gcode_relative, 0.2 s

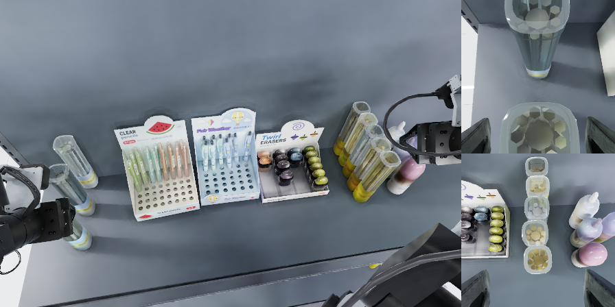R 261 -443 270, 67 2 -74, -2 -100 -5, 68. L 281 265 162, 60 1 -80, 0 -100 -2, 69. Camera -25 -35 708, 58 -10 -81, -17 -99 0

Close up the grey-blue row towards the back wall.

T1 G91 G1 X0.0 Y-0.3 Z-0.5 A0.2 B0.1 C-0.2 S68.4
T2 G91 G1 X0.0 Y0.4 Z0.3 A0.0 B0.0 C0.0 S70.2
